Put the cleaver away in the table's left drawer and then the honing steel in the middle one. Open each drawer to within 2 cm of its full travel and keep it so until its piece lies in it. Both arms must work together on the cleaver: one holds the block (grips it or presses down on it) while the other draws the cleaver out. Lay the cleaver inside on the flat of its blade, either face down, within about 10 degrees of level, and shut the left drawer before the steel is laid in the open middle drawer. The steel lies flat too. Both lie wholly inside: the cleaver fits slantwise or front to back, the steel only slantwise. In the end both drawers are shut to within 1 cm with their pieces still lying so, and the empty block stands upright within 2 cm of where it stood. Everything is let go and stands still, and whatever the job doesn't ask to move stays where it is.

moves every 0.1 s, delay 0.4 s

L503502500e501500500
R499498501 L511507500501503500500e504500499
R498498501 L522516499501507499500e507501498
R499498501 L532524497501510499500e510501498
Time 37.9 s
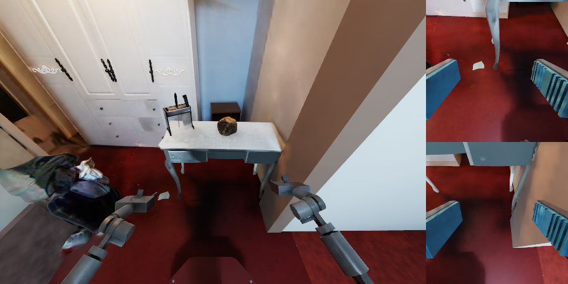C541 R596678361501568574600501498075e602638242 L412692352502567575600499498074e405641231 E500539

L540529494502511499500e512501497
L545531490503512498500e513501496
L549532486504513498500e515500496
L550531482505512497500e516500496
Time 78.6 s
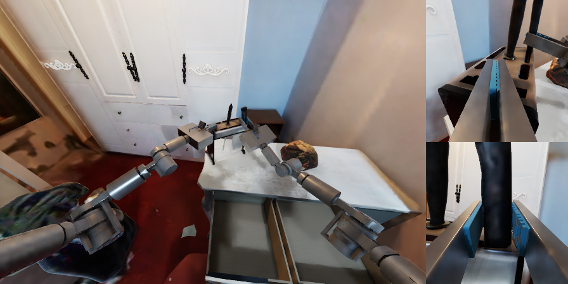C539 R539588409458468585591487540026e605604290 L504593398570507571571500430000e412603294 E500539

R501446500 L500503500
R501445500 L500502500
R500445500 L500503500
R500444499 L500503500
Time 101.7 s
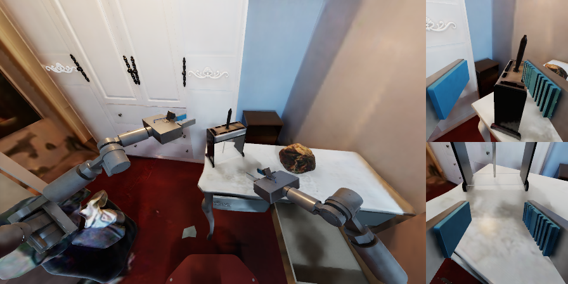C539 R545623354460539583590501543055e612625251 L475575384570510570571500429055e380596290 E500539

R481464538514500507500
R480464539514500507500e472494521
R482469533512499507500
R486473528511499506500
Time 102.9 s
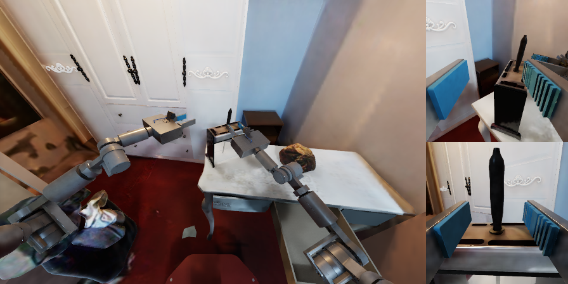C539 R525589393454485588589502546055e593618274 L475575384570510570571500429055e380596290 E500539

R497499505
R495499511
R494499512
R493499512
R493499512
R493499511
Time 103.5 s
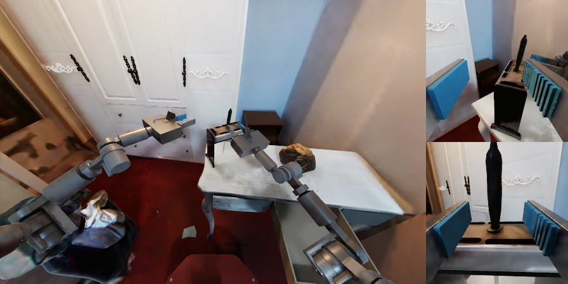C539 R525590395455485588589502546055e592617275 L475575384570510570571500429055e380596290 E500539

R494499512
R493499512
R496498507
R498498503
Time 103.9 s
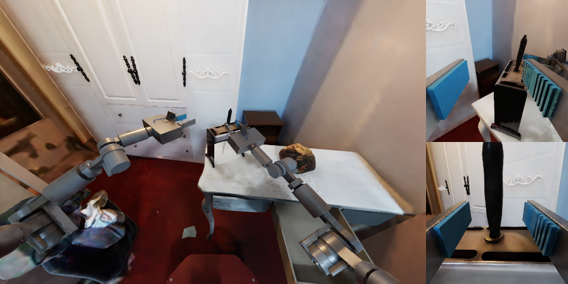C539 R522590401455485588589502546055e590613280 L475575384570510570571500429055e380596290 E500539

R499499503
R499499501500500500460
R499500500500500500460
R500500500500500500469
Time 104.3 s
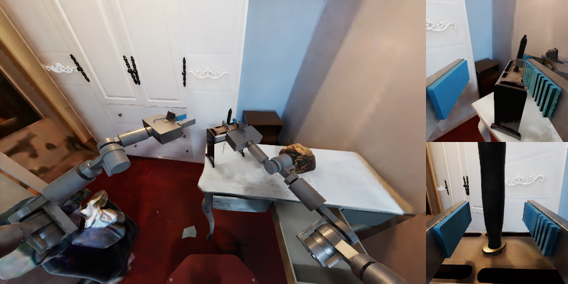C539 R521590404455485588589502546055e589610283 L475575384570510570571500429055e380596290 E500539

R500499500500500500480
R500500500500500500481
R500500500500500500481
R501485499
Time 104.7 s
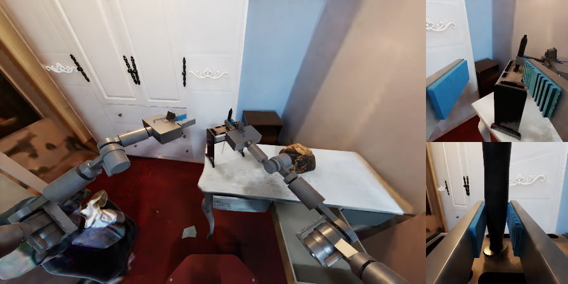C539 R520590404455485588589502546020e588610283 L475575384570510570571500429055e380596290 E500539

R502471498
R503459497
R503451496e473499499
R503446496e467496501
R501441495499499503490e475487509
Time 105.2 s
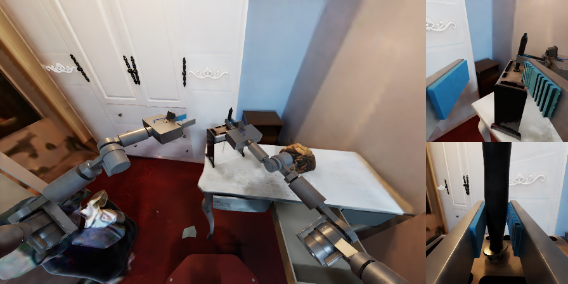C539 R520586404455486588589502546020e587609284 L475575384570510570571500429055e380596290 E500539

R503441496
R503444496
R503446495
R504448495500500500490e512468522
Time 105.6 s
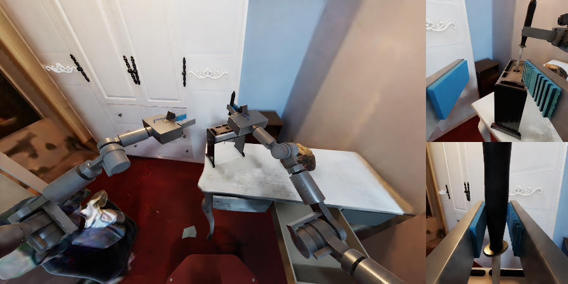C539 R522562403455485588589502546020e580606286 L475575384570510570571500429055e380596290 E500539

R508464493498500498490e521473519
R513479491497501497490
R522477482493500496490
R531472473492500496490e489476501
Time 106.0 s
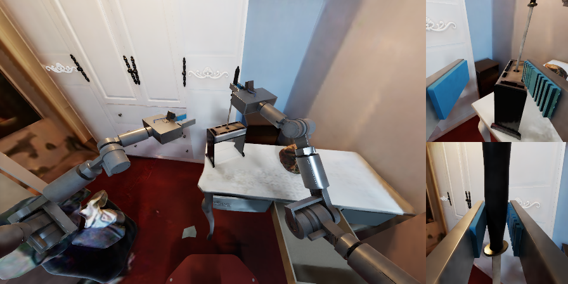C539 R523539401454486588589503546020e577596293 L475575384570510570571500429055e380596290 E500539

R518478484494500498490
R502493498496500499490
R500497501 L500504499
Re505499501 L500508500
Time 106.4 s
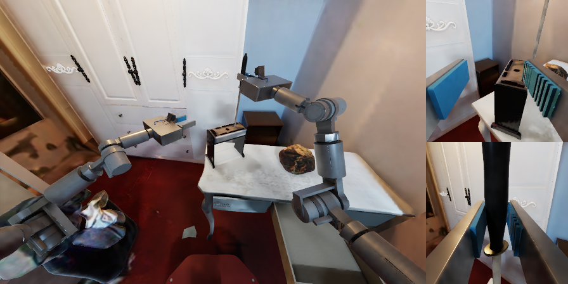C539 R533529393455496589589502545020e581589297 L475576384570510570571500429055e380596289 E500539

Re505499501 L500507500
Re505499501 L500505499
Re505499501 L500503500
Re505499501
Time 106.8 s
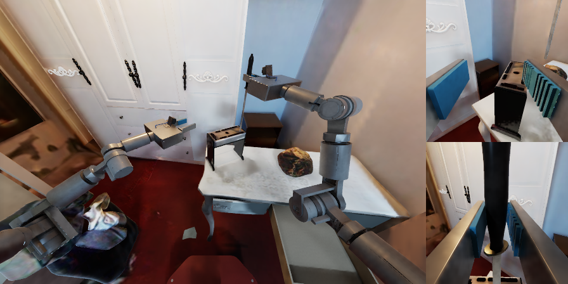C540 R532532392454499589589503546020e578588297 L474578383570510571571500430055e380597286 E500539

Re505499501
Re505499501
R502506499499500498490e504501500
R509526496495500494490e516506498
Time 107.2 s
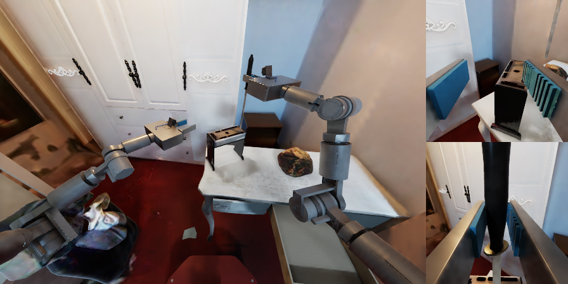C540 R532532392454500589589503546020e579589297 L474580383570510571571500430055e380598286 E500539

R517554490490500489490e532513495
R524583482484499482490e545518490
R531610470479498477490e554519484
R541631454473498473490e561520476
R552646434468497469490e563516470
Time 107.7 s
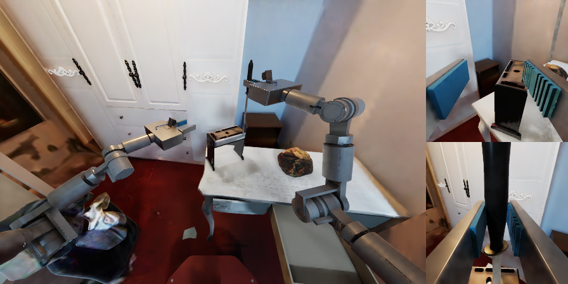C540 R536543389454510588589498546020e587592295 L474580383570510571571500430055e380598286 E500539

R564647413464497468490e562512463
R541580446479499482490e534505478
R545569437479499483490e530502477
R567592399468497475490e542500466
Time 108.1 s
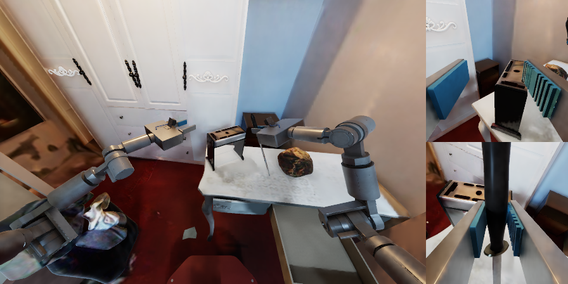C540 R552598369465560572582483554020e609599287 L474580383570510571571500430055e380598286 E500539

R574581391467497474490e540497465
R559549412475498481490e529496473
R536524446485500489490e516497484
R514507481494500496490e506498495
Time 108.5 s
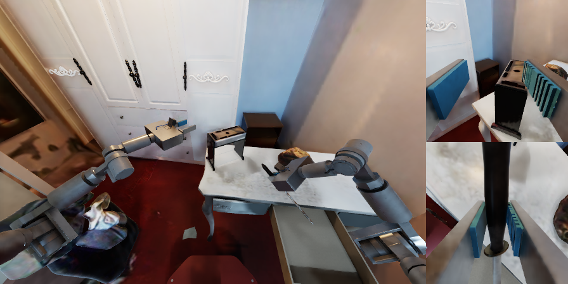C540 R577640332490593537574482565020e627601275 L474580383570510571571500430055e380598286 E500539

R502501497
hold
hold
hold
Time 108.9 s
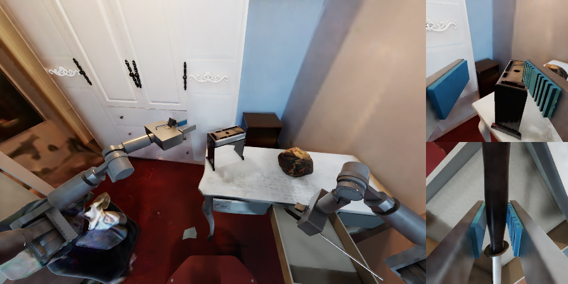C540 R593653308508599513569485570020e636600266 L474580383570510571571500430055e380598286 E500539

R501505500
R501512501
R500514501
R500513501
R500513501
R500513500501500500490
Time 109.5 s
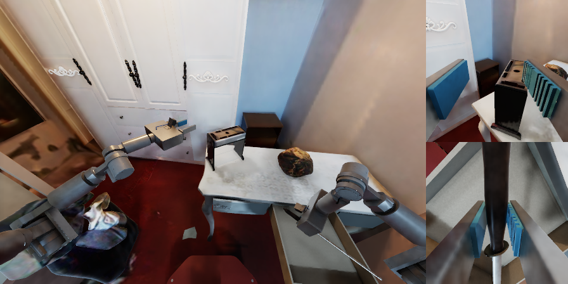C540 R593655308507599513569485571020e636601266 L474580383570510571571500430055e380598286 E500539

R501513500
R501514501
R500508501
R500507500
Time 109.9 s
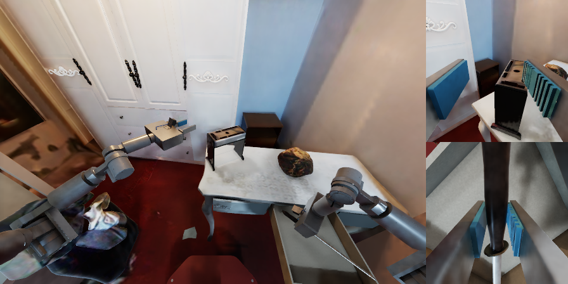C540 R593661309508599513569485571020e636602263 L474580383570510571571500430055e380598286 E500539

R500512500
R500514500500500501490
R500513500
R501513500
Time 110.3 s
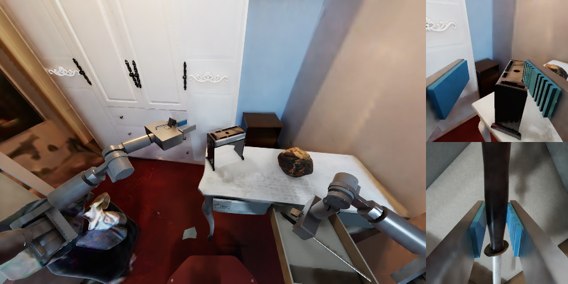C540 R594666309508599514569484570020e637604261 L474580383570510571571500430055e380598286 E500539

R501513500
R500513500
R500513500
R500508500
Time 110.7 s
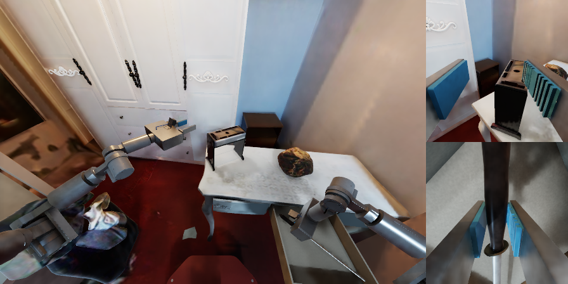C540 R594672309507599514570485570020e637605259 L474580383570510571571500430055e380598286 E500539

R500504500
R500504500
R500505500
R500504499
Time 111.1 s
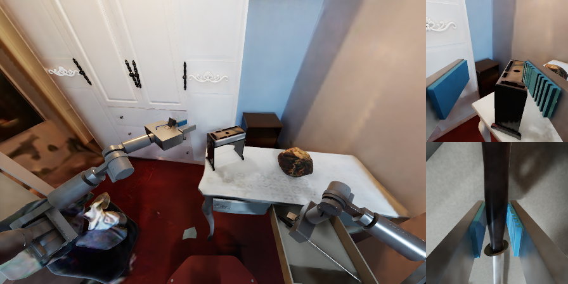C540 R594677309507599514570485570020e636606258 L474580383570510571571500430055e380598286 E500539

R500502499501500500521
R500500500501500500521
R500500500500500500509
hold
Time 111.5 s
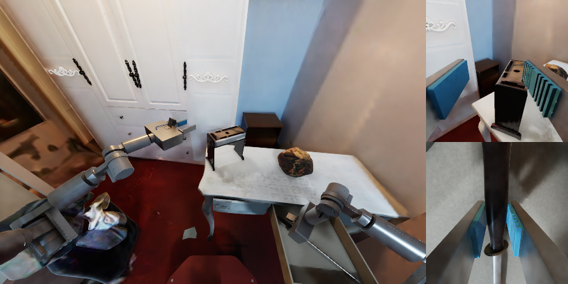C540 R594679309507599514570485570020e636606257 L474580383570510571571500430055e380598286 E500539

hold
hold
R500487500
R500475499
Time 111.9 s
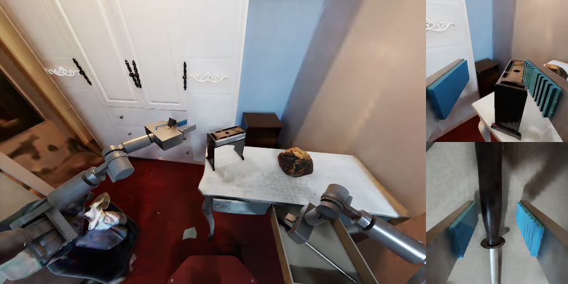C540 R594679309507599515569485570040e636606257 L474580383570510571571500430055e380598286 E500539

R500477494501500501460
R501482489501500501460
R503478473501501502485
R504472458502501503500
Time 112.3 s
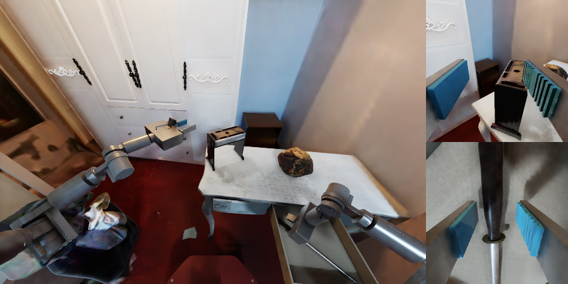C540 R594675309507599515569485571040e637605256 L474580383570510571571500430055e380598286 E500539

R505479466
R503486479
R501493490
R501499498
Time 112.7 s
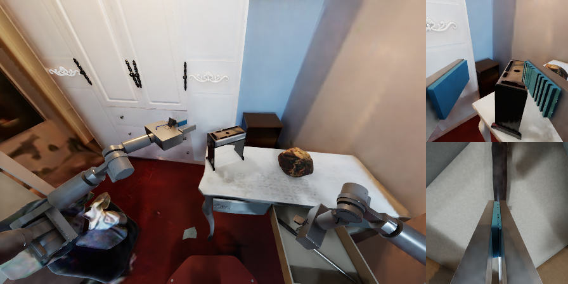C540 R594664298503598518570485569000e641603253 L474580383570510571571500430055e380598286 E500539

hold
hold
hold
hold
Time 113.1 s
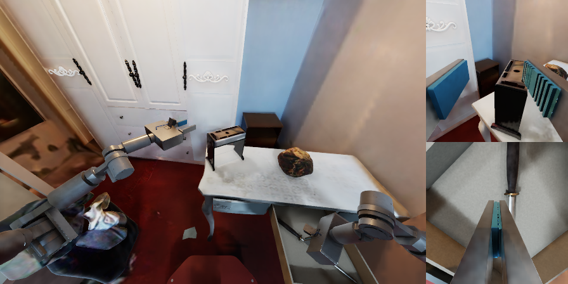C540 R595661292503598517570485570000e645601248 L474580383570510571571500430055e380598286 E500539

R500499494502501502500
R501499488504501504500
R502500486503501505500
R502500486503501504500
R502500486503501504500
R502500486503501504500
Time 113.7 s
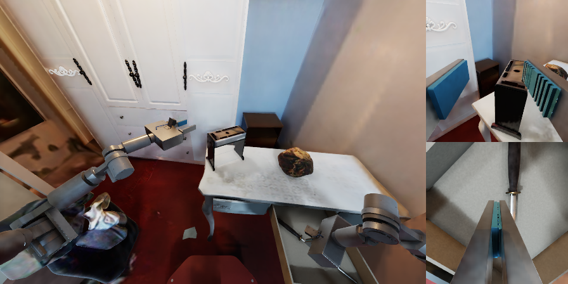C540 R595661290500598520571486569000e647599243 L474580383570510571571500430055e380598286 E500539

R502500488503501503500
R501500488503501504500e507486473
R501500487503501504500e508481471
R502501485503501504500
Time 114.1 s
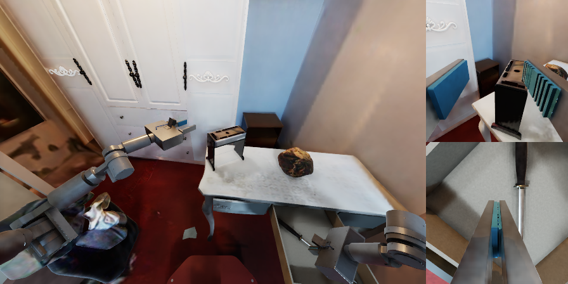C540 R595661285495597524573487567000e652594233 L474580383570510571571500430055e380598286 E500539

R502500485503501504500
R502500485503501504500
R502500486503501504500
R502501487502501503500
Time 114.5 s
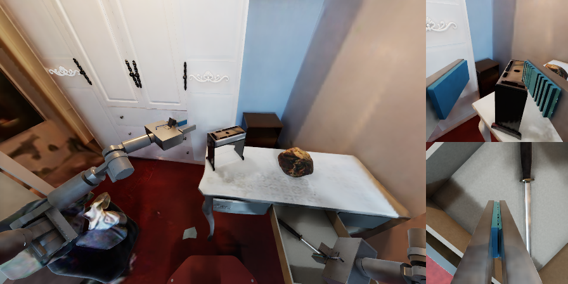C540 R596661279488595530575488565000e656585220 L474580383570510571571500430055e380598286 E500539

R501501487502501503500
R501500486503501504500
R501500485503501505500
R501500484503500504500
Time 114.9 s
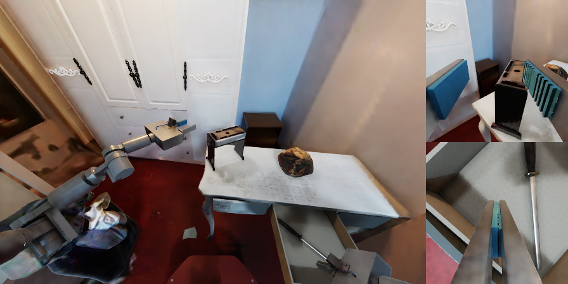C540 R597661273484592535577490563000e659573211 L474580383570510571571500430055e380598286 E500539

R501500484503500504500e485488459
R501501484503501505500e481490456
R502500487502503504500
R501500487502502504500
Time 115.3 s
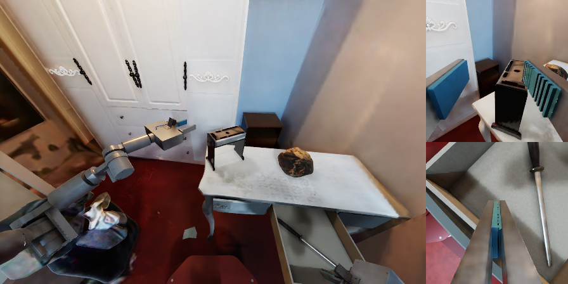C540 R597660268478589540578491562000e658563203 L474580383570510571571500430055e380598286 E500539

R501500487503501504500
R501500485503501504500e488485482
R501500485503501504500
R501500486503502505500
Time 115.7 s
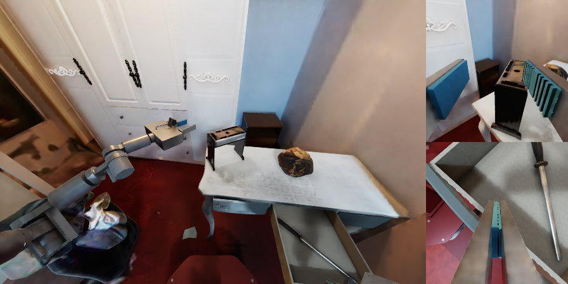C540 R597661262473585545579494560000e653558190 L474580383570510571571500430055e380598286 E500539

R501499486504502505500
R501499488503501503500
R501500488502501503500
R501501488503501504500
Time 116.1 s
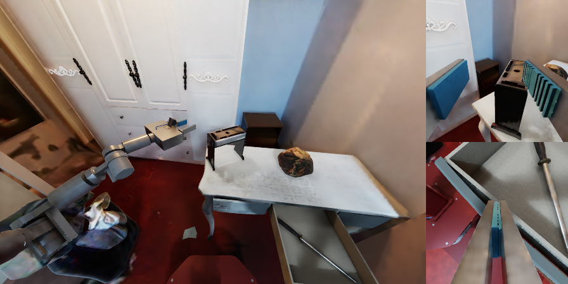C540 R597661256468581549580496559000e650552185 L474580383570510571571500430055e380598286 E500539

R501501487504501505500
R500500488503501504500e506497509
R501504490502501503500e508502511
R502508492502502503500
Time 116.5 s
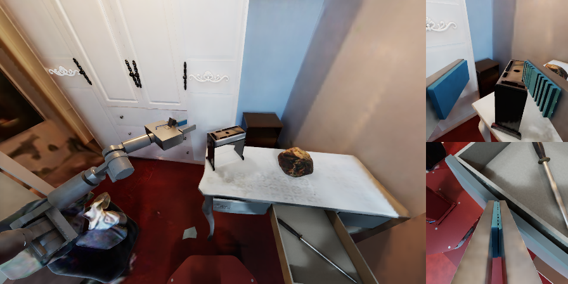C540 R598661251465576554582497558000e649549184 L474580383570510571571500430055e380598286 E500539

R500510496
R500512500e505513507
R500513500e507513510
R500513500
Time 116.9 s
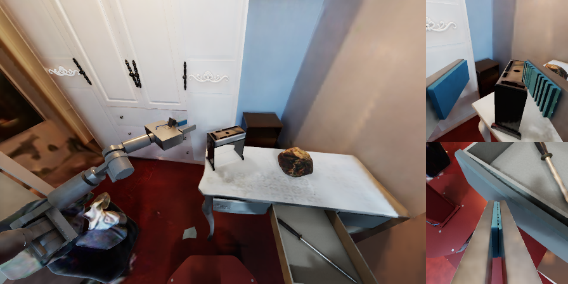C540 R599663246462572557583499556000e650550186 L474580383570510571571500430055e380598286 E500539

R500513501
R500510503
R500507506
R501503510500501501500e505506508
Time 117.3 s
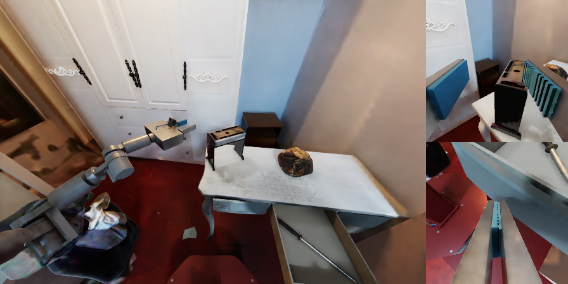C540 R598668245461572558583499556000e651554188 L474580383570510571571500430055e380598286 E500539

R501501513e505504509
R501500514
R501500514500501500500
R502500514500502500500
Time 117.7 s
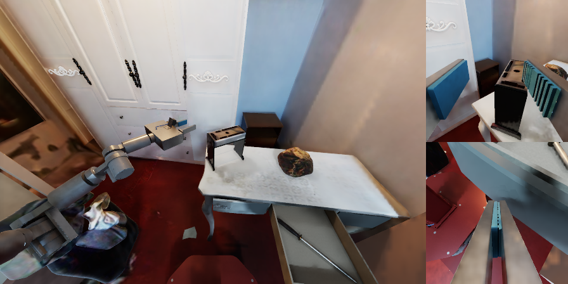C540 R598672247461572558583500556000e651559188 L474580383570510571571500430055e380598286 E500539

R501500514
R501500514500501500500
R502499514500502499500
R502499514
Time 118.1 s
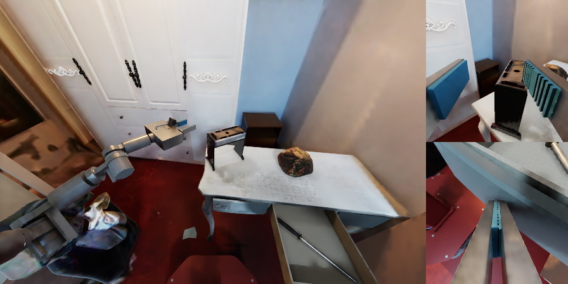C540 R599672252462572558584500555000e652561190 L474580383570510571571500430055e380598286 E500539

R501500514
R501500514500501500500
R501499514500502500500
R501499514
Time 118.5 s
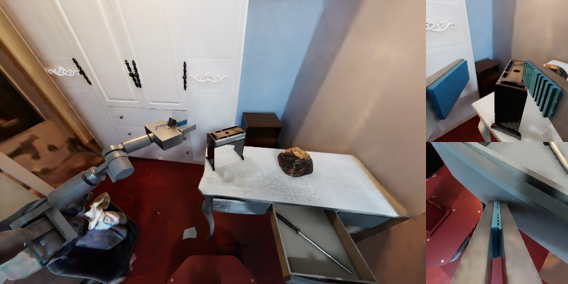C540 R599673259464573559585500553000e652563191 L474580383570510571571500430055e380598286 E500539

R501499515500501500500
R501499515499502500500
R501499514
R501499508
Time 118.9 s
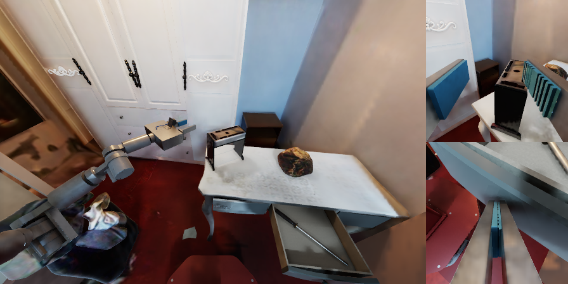C540 R600673265465573559586500551000e653566192 L474580383570510571571500430055e380598286 E500539

R501499509
R501500513500501500500
R501499514
R502499514500502500500
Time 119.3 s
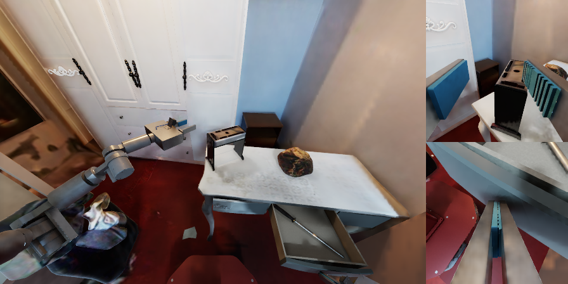C540 R600673270466573559587500550000e653568192 L474580383570510571571500430055e380598286 E500539

R502499515
R501499515
R501499514500501500500
R501499514
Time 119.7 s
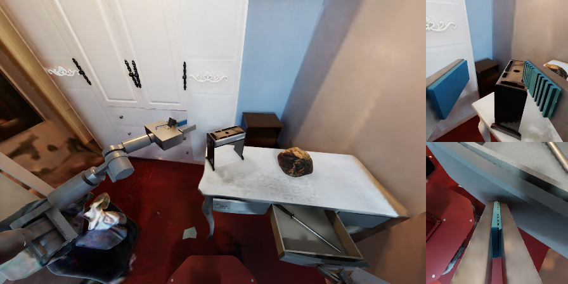C540 R601673275467574559587500548000e653571194 L474580383570510571571500430055e380598286 E500539

R501499514500502500500
R501499515e496512500
R501499515
R501499515500502500500
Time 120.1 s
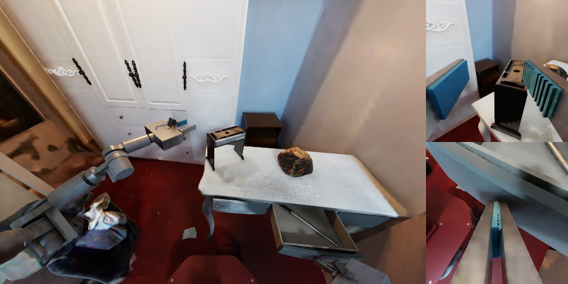C540 R601673282468574560588500547000e652575195 L474580383570510571571500430055e380598286 E500539

R501499514
R501499514
R501499515500501500500
R501499515
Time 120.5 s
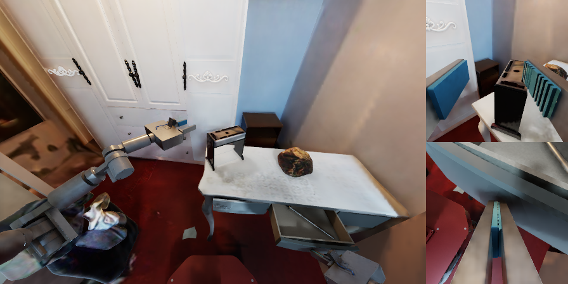C540 R602673288470574560589500545000e651580196 L474580383570510571571500430055e380598286 E500539

R501499508
R501499508500502500500
R501500512
R501499515e499509508
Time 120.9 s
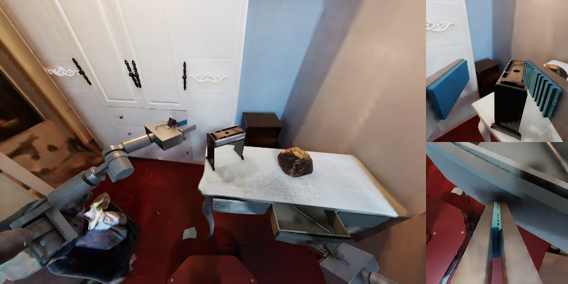C540 R602673294471574560590500544000e650584198 L474580383570510571571500430055e380598286 E500539

R501499515501501500500
R501499514500502500500
R501499514
R501499515
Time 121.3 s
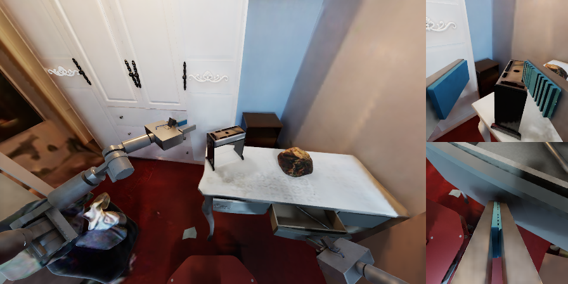C540 R603673298472574561591500542000e649588200 L474580383570510571571500430055e380598286 E500539

R501499515500501500500
R501499508
R501499509501501500500
R501500512500502499500
